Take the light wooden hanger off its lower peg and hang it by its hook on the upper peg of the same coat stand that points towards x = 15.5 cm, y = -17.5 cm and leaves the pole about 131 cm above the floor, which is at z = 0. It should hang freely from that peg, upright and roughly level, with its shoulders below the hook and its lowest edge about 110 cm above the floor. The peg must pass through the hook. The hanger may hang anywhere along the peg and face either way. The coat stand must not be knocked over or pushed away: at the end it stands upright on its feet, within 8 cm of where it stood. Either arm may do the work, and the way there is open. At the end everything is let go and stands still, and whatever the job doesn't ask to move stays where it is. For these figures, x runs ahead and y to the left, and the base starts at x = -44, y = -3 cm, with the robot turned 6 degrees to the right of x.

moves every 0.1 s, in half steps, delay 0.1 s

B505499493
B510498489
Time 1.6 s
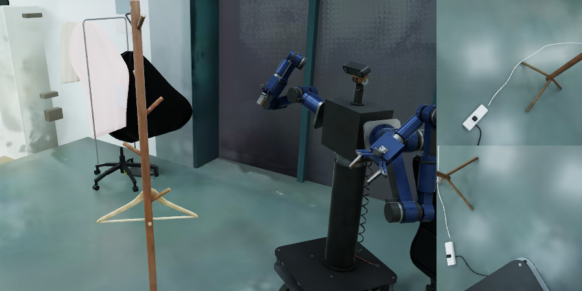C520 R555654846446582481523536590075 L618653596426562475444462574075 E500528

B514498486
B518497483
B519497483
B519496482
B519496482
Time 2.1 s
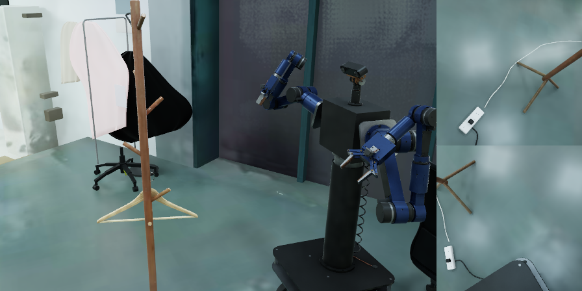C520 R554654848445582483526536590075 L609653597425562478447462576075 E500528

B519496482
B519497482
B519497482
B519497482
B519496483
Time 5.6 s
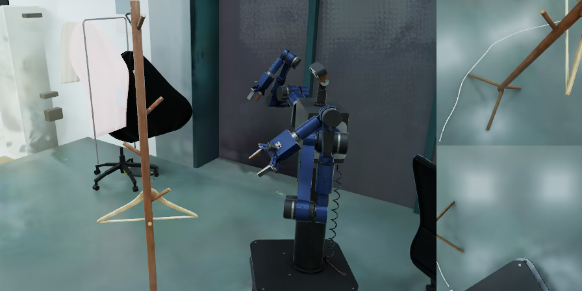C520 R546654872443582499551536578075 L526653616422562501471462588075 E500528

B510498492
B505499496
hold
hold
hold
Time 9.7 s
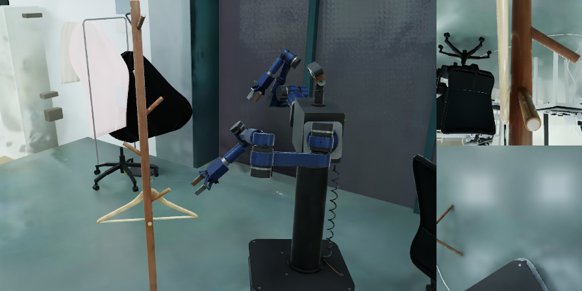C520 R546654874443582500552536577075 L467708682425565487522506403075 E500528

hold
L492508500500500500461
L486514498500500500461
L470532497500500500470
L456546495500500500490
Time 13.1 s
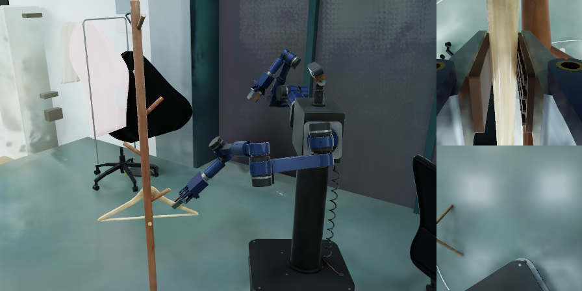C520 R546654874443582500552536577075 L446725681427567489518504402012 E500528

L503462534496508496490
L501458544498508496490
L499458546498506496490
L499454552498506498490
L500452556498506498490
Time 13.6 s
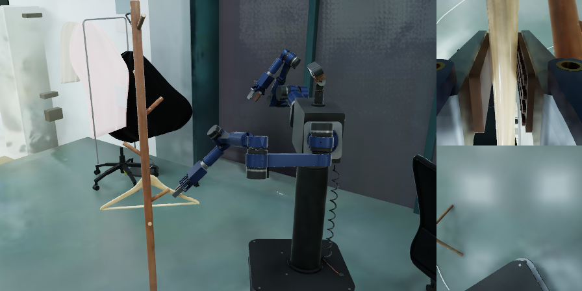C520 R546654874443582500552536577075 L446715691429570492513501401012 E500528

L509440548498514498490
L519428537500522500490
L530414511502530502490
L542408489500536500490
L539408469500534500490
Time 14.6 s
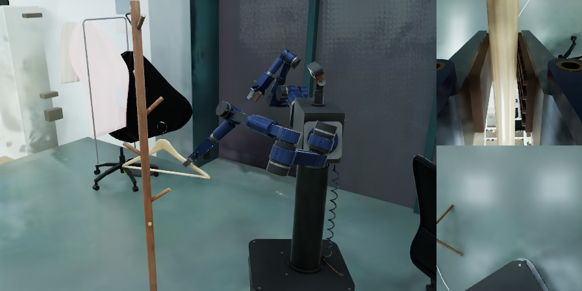C520 R546654874443582500552536577075 L461678690434571525463499407012 E500528

L513446458502518500490
L511450460502518500490
L507448460502518500490
L505448458502518500490
L503446456502520500490
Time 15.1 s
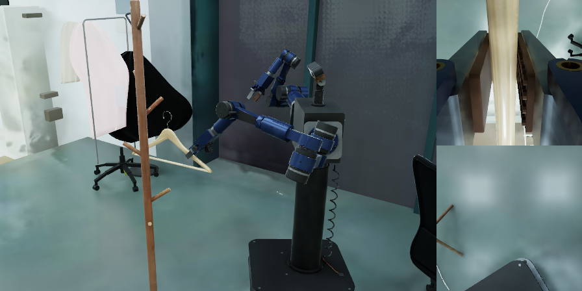C520 R546654874443582500552536577075 L465664680441571539444499417012 E500528

L503444456502520500490
L501440452502522500490
L499436450502524500490
L493434448502526500490
L491432448502526500490
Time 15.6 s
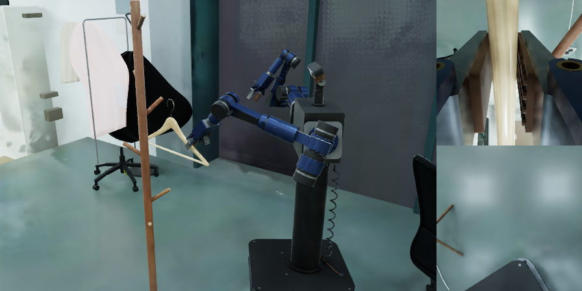C520 R546654874443582500552536577075 L465649667451571551427499432012 E500528

L491440456502522500490
L491448464502520500490
L491464476500514500490
L494478488500508500490
L498490496
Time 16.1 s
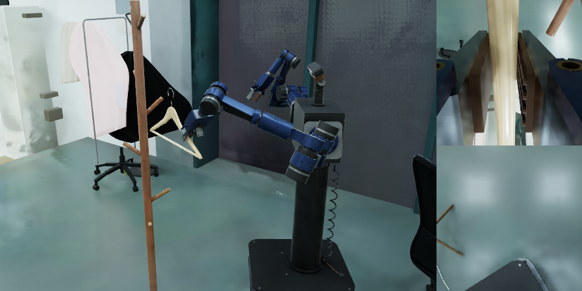C520 R546654874443582500552536577075 L463636657461571559416500445012 E500528

L498496498
hold
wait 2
L498500500
L494502500
L484508496502498502490
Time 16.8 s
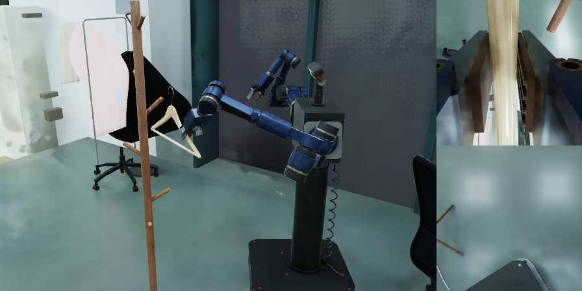C520 R546654874443582500552536577075 L462636657462570560415500447012 E500528

L478512493
L474520487
L468524485
L466528483
L465530479
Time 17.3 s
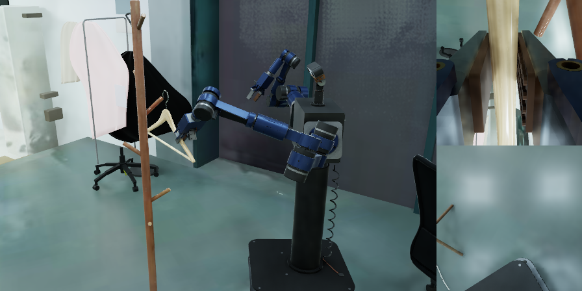C520 R546654874443582500552536577075 L456640654461570560416499446012 E500528

L467530479
L467530479
L469528481
L472526483
L474524487
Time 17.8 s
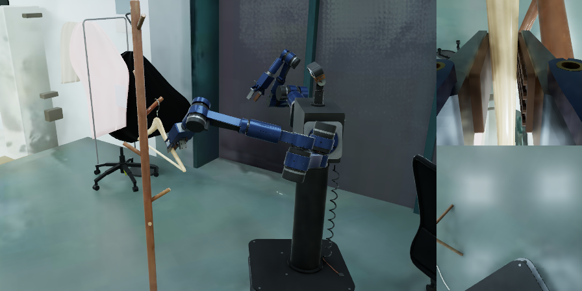C520 R546654874443582500552536577075 L448647649461570560416499446012 E500528

L478522489
L484520488
L488520490
L492516494
L496514498
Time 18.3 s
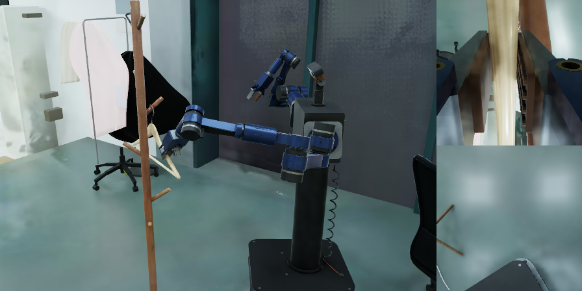C520 R546654874443582500552536577075 L443652646461570560416500446012 E500528

L498508500
L500506498
L500502500
L500502500
hold
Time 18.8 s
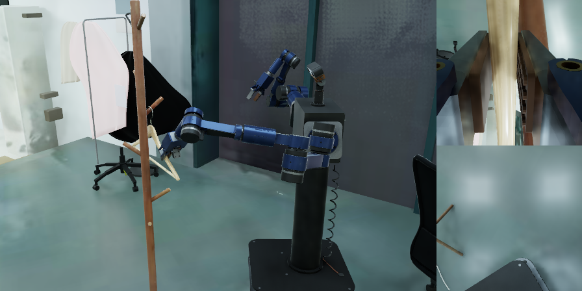C520 R546654874443582500552536577075 L442654646461569561416500446012 E500528

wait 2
L500500500502502502539
L498500500502500502539
L500500498500498500533
L500498500500500500513
hold
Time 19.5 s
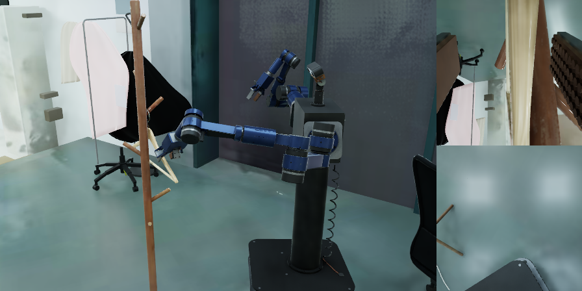C520 R546654874443582500552536577075 L442654646461569561416499446048 E500528

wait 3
L502498498
L504494494
L510482486
L513474478
L521458463
L529446453
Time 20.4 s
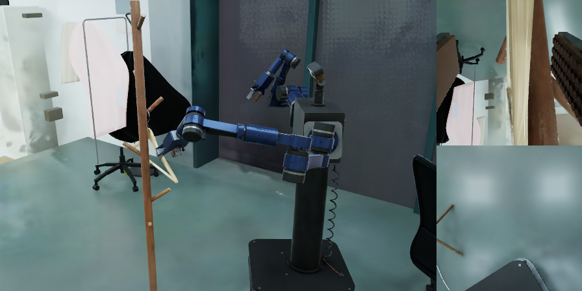C520 R546654874443582500552536577075 L445650642461569561415500447049 E500528

L529442451
L527444453
L519458465
L511474480
L504488492
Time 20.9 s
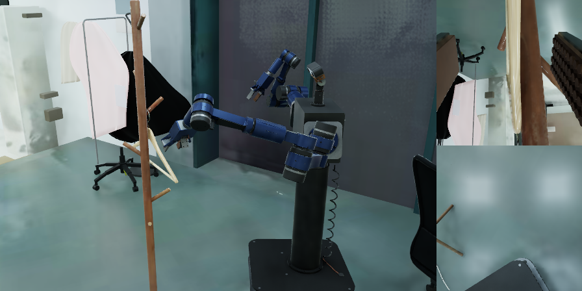C520 R546654874443582500552536577075 L451638632461569561416499446049 E500528

L500496498
hold
hold
hold
hold
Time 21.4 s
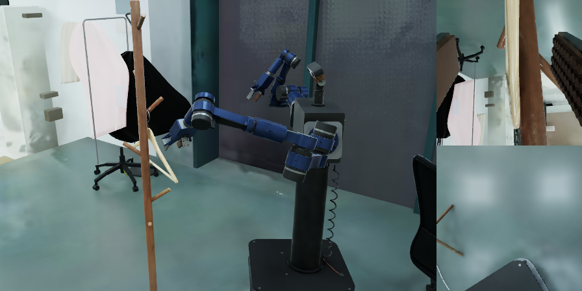C520 R546654874443582500552536577075 L451637631461569561416499446049 E500528

hold
hold
hold
hold
hold
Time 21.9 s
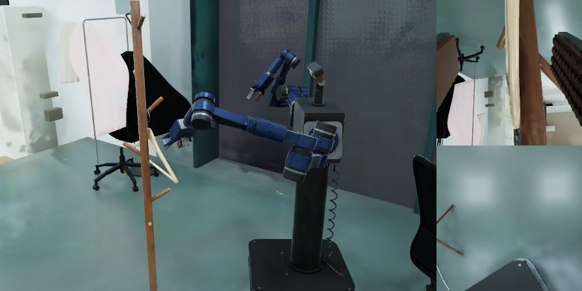C520 R546654874443582500552536577075 L451637631461569561416499446049 E500528

hold
hold
hold
hold
hold
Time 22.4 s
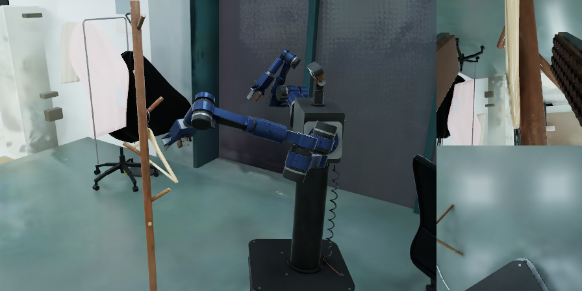C520 R546654874443582500552536577075 L451637631461569561416499446049 E500528

done
